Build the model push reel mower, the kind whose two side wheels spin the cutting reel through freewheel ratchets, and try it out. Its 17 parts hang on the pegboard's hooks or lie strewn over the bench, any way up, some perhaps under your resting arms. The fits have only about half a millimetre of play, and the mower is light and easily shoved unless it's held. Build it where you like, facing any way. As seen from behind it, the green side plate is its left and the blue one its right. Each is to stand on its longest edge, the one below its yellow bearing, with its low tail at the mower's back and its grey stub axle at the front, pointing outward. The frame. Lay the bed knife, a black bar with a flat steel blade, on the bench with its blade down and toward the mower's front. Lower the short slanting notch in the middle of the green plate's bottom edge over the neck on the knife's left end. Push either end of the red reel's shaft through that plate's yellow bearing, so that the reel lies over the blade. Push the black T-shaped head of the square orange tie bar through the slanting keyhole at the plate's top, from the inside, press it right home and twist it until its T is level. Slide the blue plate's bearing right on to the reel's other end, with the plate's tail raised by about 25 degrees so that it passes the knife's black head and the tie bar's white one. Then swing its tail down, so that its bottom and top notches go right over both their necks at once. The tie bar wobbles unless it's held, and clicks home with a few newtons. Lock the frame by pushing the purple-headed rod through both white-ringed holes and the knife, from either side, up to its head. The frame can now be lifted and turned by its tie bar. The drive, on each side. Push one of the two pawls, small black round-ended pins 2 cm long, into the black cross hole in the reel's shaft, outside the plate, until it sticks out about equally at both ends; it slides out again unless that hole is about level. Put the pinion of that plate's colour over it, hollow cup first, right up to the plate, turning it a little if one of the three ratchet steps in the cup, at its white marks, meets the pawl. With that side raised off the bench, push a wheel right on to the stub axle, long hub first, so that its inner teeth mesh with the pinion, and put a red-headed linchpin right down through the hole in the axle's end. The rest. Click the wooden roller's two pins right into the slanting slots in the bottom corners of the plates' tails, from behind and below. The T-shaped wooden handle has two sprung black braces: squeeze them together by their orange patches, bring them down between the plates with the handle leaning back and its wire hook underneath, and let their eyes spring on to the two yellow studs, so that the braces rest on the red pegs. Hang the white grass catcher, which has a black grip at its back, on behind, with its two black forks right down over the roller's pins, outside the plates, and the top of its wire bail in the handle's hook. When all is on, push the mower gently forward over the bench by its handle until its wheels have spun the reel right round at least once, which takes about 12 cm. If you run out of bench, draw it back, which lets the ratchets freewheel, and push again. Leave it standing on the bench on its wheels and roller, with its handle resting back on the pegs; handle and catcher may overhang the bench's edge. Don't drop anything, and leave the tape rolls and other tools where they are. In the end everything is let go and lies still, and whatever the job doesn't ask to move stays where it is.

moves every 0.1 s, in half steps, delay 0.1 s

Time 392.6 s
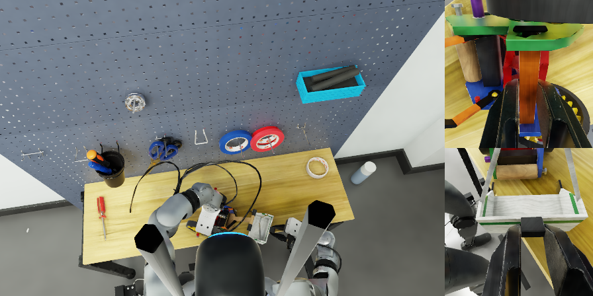C564 R540766301418549529535504594018e563720253 L492768315501600504406500534013e465697293

R506506494 L498502510
R504502498 L498502510
L498502510
L498502510
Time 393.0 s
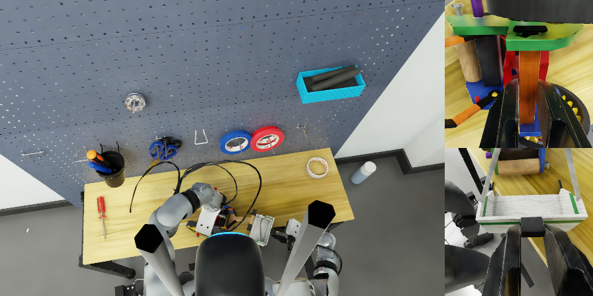C564 R541767300418550528536506593018e563720252 L492768315501600504406500534013e465697293

L498502510
L498502510
L498502510
L498502510
L498502510
L498502510
R490504500502498502490 L500500506502498500490
R480506499504498504490 L500500502500500500490
R472510499504498504490
